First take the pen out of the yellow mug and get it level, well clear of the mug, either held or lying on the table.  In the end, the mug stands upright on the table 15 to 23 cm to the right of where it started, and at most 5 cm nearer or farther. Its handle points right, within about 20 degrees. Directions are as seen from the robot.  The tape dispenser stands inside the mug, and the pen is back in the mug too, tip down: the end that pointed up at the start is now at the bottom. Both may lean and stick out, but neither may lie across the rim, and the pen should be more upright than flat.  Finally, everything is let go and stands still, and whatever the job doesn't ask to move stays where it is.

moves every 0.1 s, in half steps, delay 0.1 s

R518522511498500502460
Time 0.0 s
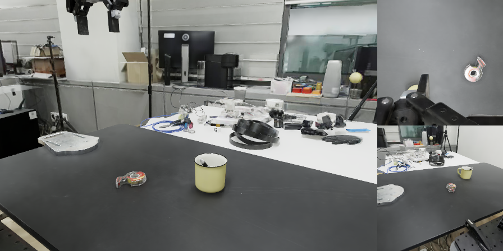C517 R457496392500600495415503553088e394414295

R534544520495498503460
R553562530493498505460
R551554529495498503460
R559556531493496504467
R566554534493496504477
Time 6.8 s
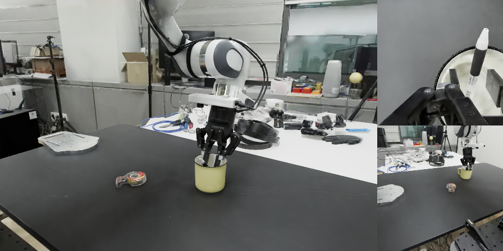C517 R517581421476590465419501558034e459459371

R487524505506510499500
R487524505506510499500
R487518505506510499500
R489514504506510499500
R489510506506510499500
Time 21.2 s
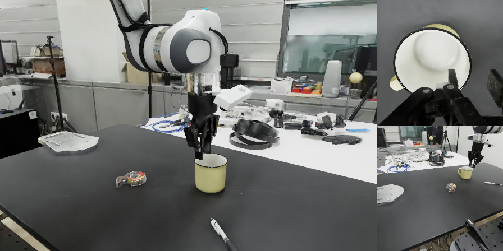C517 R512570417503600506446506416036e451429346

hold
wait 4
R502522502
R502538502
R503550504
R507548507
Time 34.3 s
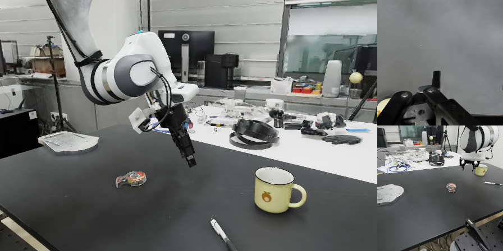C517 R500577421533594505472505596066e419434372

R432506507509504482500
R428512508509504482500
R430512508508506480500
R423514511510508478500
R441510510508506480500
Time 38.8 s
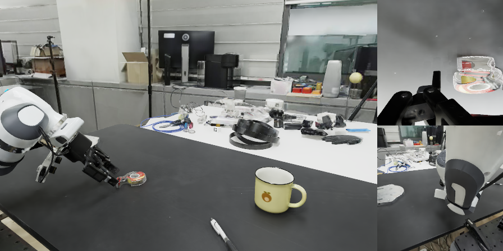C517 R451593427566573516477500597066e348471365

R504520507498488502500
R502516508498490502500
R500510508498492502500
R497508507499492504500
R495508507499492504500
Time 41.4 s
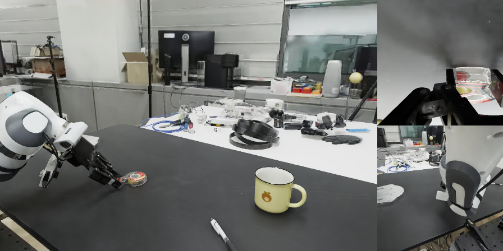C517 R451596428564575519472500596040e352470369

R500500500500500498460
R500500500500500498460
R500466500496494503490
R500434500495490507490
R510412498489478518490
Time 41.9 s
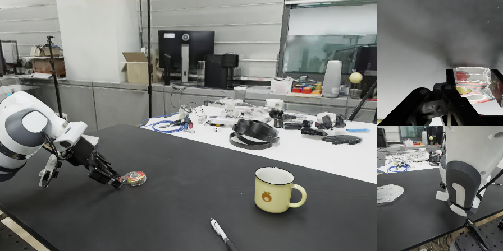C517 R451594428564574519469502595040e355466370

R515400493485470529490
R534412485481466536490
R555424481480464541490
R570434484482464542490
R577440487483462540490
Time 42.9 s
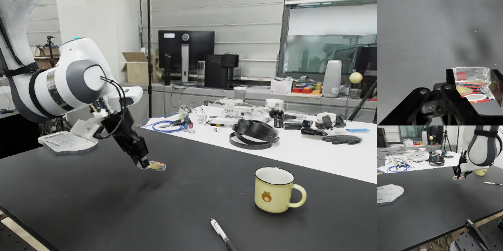C517 R471579421532594514433512574040e408429367

R573450500482470514490
R562456504486474511490
R574450502484474509490
R579448497480470510490
R563458500485476507490
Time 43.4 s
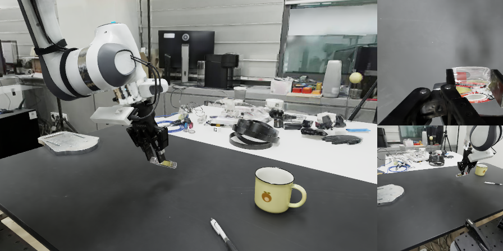C517 R481574419524597506422515561040e422424359

R573454500483472507490
R578454495479468506490
R563462498483476505490
R573458500481474506490
R579456497476470505490
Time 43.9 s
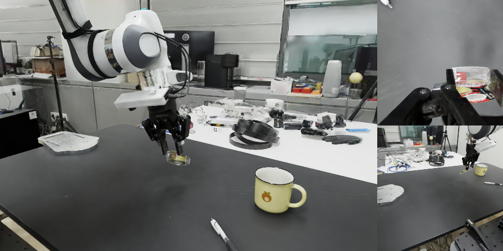C517 R494568416519598494411519541040e429423355

R563464500482476503490
R575462499482474503490
R583464496476470503490
R598462493472464503490
R609462493468462502490
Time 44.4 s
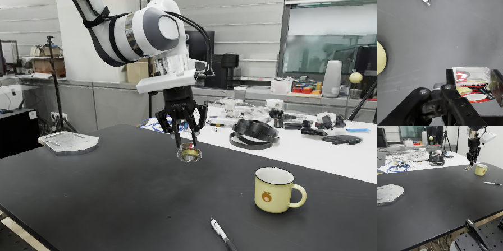C517 R504560412518597482404521520040e432424354

R613466494468460502490
R615468494467460500490
R615474496467460500490
R617476493467460498490
R619480493467460496490
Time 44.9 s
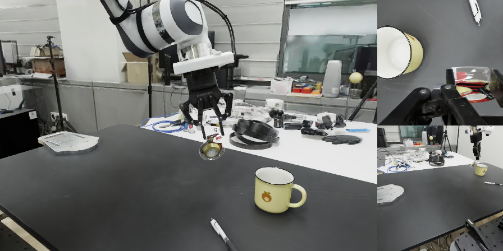C517 R521554408523591466403521490040e437428358

R621482492467460496490
R620490490466460494490
R620496490468458492490
R591500496478470492490
R585506497480474492490
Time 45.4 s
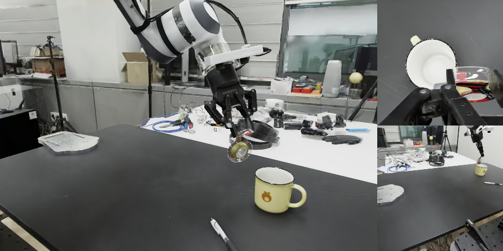C517 R538551405535583456409519463040e441433363

R579506499484474491490
R579506499484474491490
R564506502490480492490
R558506505495482493490
R555506508496484493490
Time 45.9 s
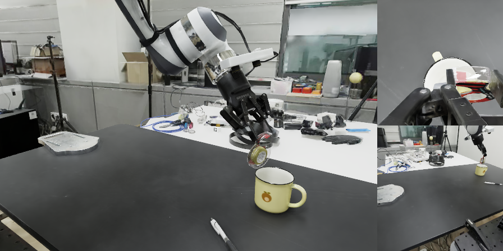C517 R547552402545575451416517448040e443438366

R553504508497484495490
R549506509497486495490
R545506509499486494490
R543506510499488494490
R541506510499488496490
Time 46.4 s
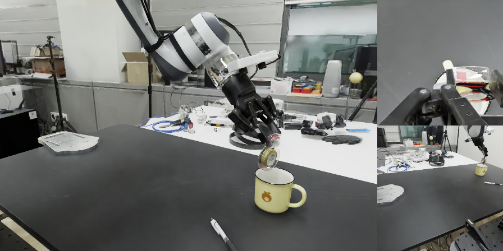C517 R553553401551571451421516441040e445440368

R541506510499488496490
R535504511501490496490
R531504512504492497490
R525504511505494497490
R523502512505496497490
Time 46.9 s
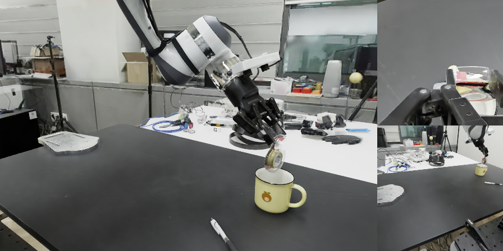C517 R555553401553569451423515438040e445441368

R521502512505496497490
R521502512506496499490
R518502509
R513502506
R507502503
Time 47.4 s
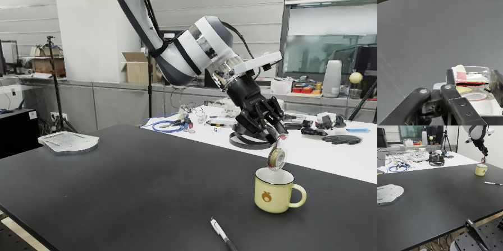C517 R558553402555570453425517437040e446442369

R502502502
hold
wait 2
R496532501
R494562501
R494562499
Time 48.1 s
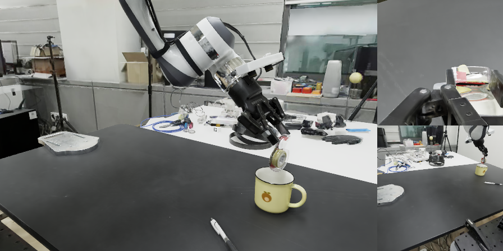C517 R558555403555570454425517436040e447443369

R496574499
R496570501
R498564502501504496490
R500546502503504495490
R500538502503504495490
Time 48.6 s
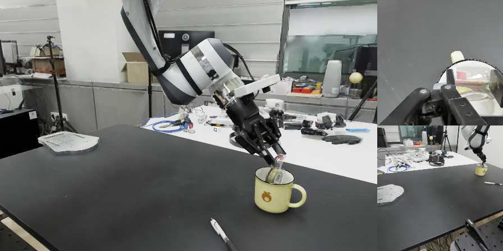C517 R557567402554570454425515435040e449449372

R502530502503504495490
R502528500503504495490
R500526500503504495490
R500524498503504495490
R500522500503504495490
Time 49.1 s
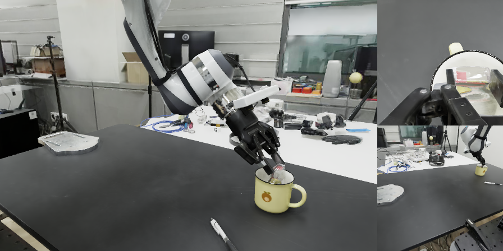C517 R557573402554570454425515435040e450452374

R500520500
R500518500
R500516500
R500510500
R500506500
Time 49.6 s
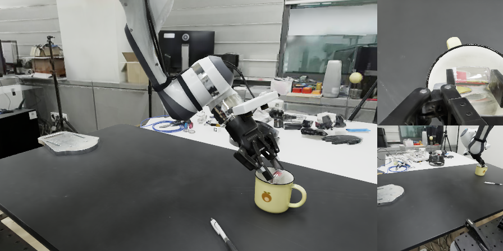C517 R557577401554570454425515436040e451454375

hold
hold
hold
hold
R500500500500500500516
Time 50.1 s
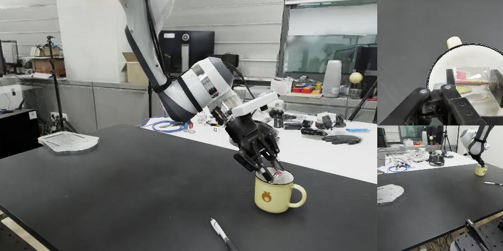C517 R557577402555570454425517437040e451455375

R500500500500500500516
R498498498500500500516
R500498498500500500510
R495466503
R487434509
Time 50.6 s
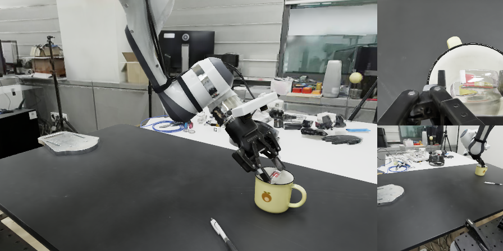C517 R557577402555570454424518437056e450454374

R473410505498502502500
R457392498497504505500
R431426473496508511490
R411468452497512515490
R397508435496516519492
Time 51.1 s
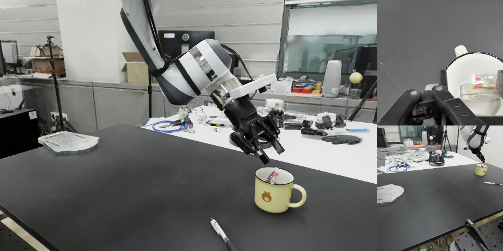C517 R554566404554570454423519439046e448448372

R411520440497514517500
R411526440497518517500
R409528441499520516500
R404530435502522518500
R416520445501518516500
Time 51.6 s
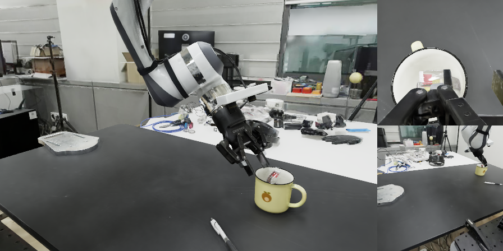C517 R542573395545574450417513445046e447444370

R416518445501518516500
R413520444503518516500
R409526441503520518500
R420520448503518516500
R426518454505516513500
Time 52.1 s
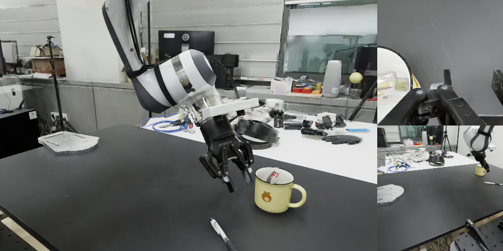C517 R531580386535577446412506453046e446442369

R435514460505514513500
R438512465506514511500
R445508468506512511500
R450506473506510509500
R455502476506510509500
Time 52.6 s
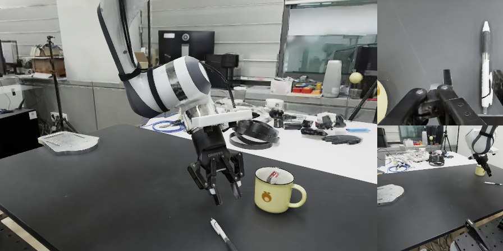C517 R524583381529578445410504457046e446441368

R457500480504510509500
R460500481504508509500
R462498481504508507500
R464498481504508507500
R466496484505508507500
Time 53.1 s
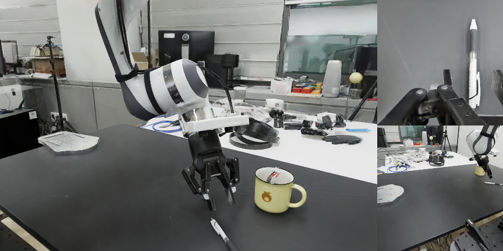C517 R521586379526579444408502460046e447441367

R471494487505506507500
R473492489505506505500
R476490491503506505500
R476490491503506505500
R478490492503504505500
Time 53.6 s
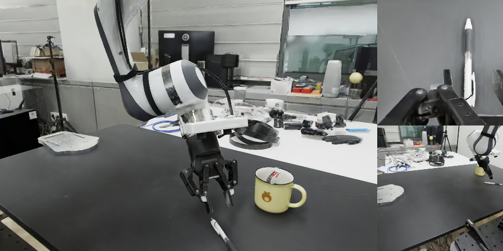C517 R519586378524580445408501461046e447440366

R480490492503504505500
R487492494
R493496497
hold
hold
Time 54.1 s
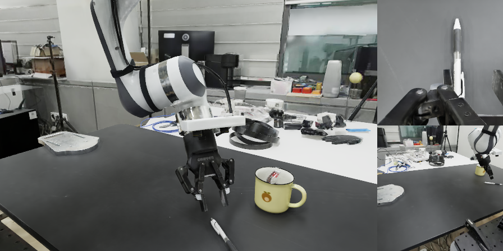C517 R517584377521581446407500464046e446438365

R504504499
R504504501
R504504501
R502504502
R502504502
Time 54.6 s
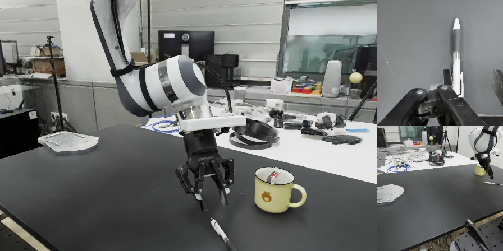C517 R517585377521581446407500463046e446438365

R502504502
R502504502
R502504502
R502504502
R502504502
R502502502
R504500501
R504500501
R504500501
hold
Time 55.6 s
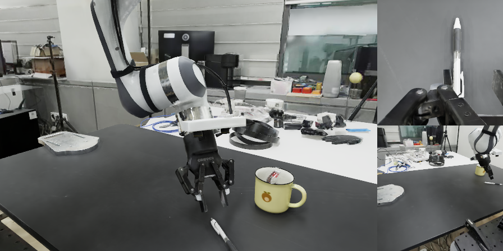C517 R517585377521581446407500463046e446439365

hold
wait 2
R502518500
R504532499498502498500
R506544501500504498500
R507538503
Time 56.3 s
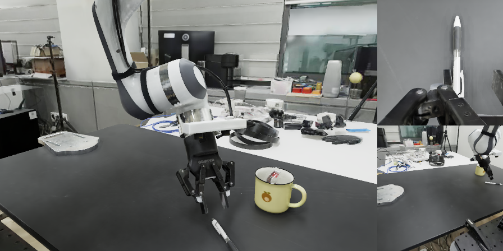C517 R517588377521581445407499463046e447440366

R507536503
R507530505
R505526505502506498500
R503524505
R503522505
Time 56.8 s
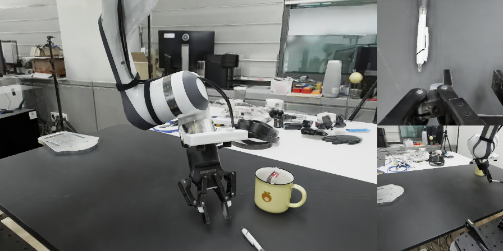C517 R518593377520581445407499464046e449445369

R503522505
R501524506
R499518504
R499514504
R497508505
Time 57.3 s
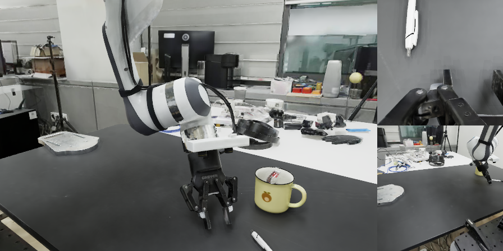C517 R519596377520581444407499464046e450447370

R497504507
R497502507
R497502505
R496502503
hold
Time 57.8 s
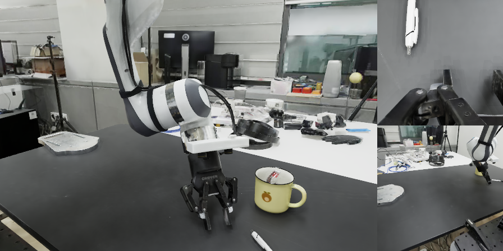C517 R519597377520581445406500465046e450448370

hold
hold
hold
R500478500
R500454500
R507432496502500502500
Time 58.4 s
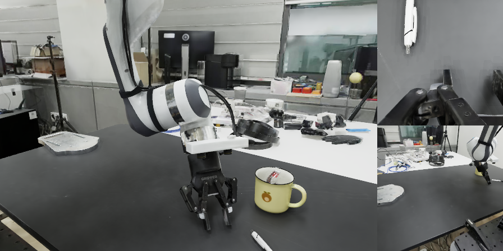C517 R519597378520581445406500466046e451447369

R513410491505500503500
R533422473514498507500
R549442460521498512500
R554464455525496515500
R537482462521496514500
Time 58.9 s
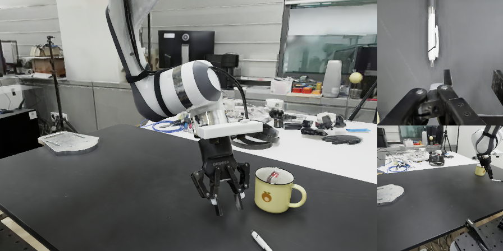C517 R528587376519586453406502467046e452441363

R529490472519496515500
R519492484519494513500
R517492493516494511500
R517490493514494509500
R515488493512494508500
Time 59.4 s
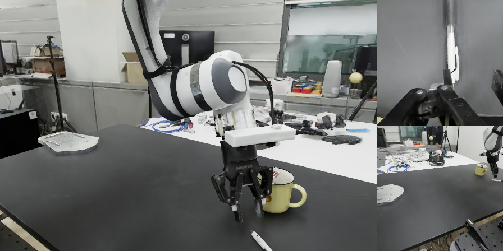C517 R535587371514592463405501468046e458440355

R513488495512494508500
R512488498509494506500
R512488498509494506500
R512490498509494506500
R510490498507494507500
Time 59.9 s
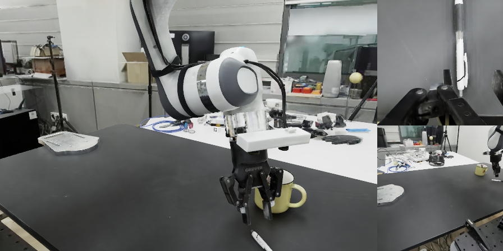C517 R539587369512594468405501467046e461440352

R506490499505494505500
R500490502503494504500
R497490505503494504500
R495492505503494504500
R495492503503494504500
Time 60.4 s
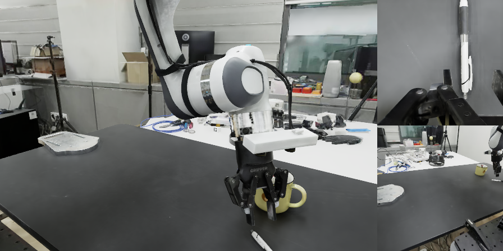C517 R540587369511595470406501467046e462440350

R496492501
R496492499
R495494497
R493498497
R493500497
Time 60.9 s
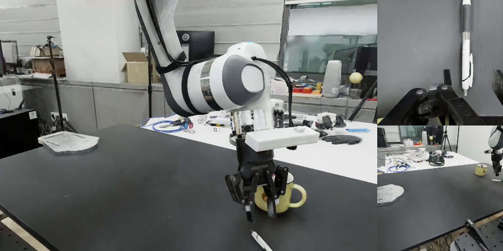C517 R540585370511595471406500465046e461439350

R493500497
R498500498
hold
hold
hold
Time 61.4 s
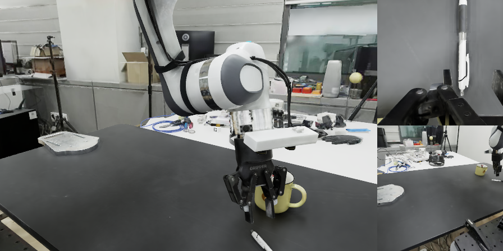C517 R539585369510595471406500465046e461439350

R502520498
R503536495
R503548495
R505544497
R507546496
R512542498
R514538499
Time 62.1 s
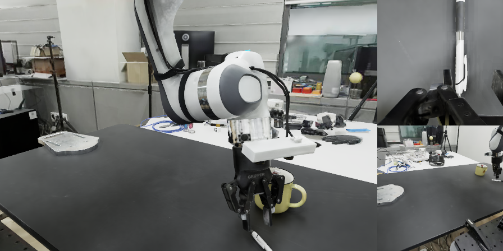C517 R538590368510596472406499465046e463441350

R516536499
R518536500497502496500
R518536500
R520536500
R520530500497504496500
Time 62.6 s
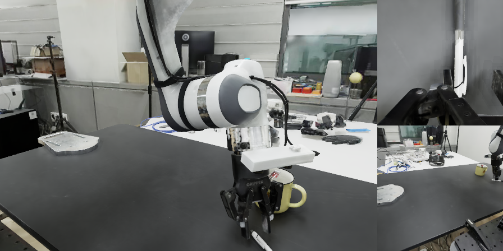C517 R537594368509596472407499464046e464443351

R520524500497504496500
R520520500497504496500
R518516500497504496500
R516516501497504496500
R516516501497504496500
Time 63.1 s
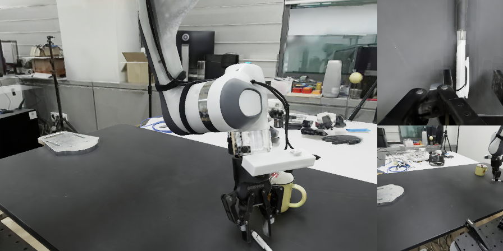C517 R538596368509596472406499465046e465445351

R515514501
R512512500
R508506500
hold
hold
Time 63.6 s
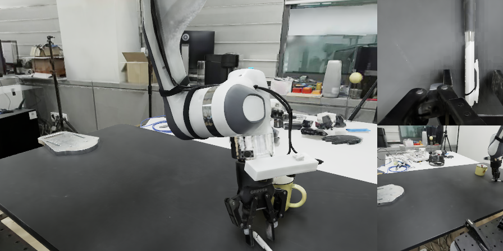C517 R540598368510595472406500466046e467447352

R498494498
R496494499
R495494497
R495496497
R495496497
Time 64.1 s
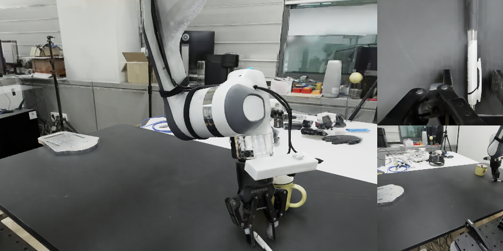C517 R540598368510595471406500466046e466447353

R495496497
R495496497
R495496497
R495496497
R495496497
R495496497
R496496499
R498496498
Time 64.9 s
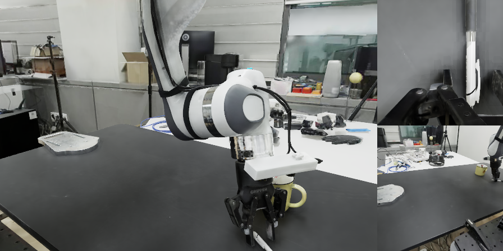C517 R540598368510595471406500466046e466447353

hold
hold
hold
hold
hold
R500502500500500500460
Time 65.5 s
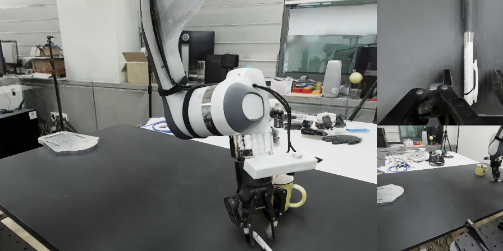C517 R540597368510595471406500466046e466446353

R500502502500500500460
R500502502500500500460
R500502502500500500466
R500502502500500500476
R500502502500500500485
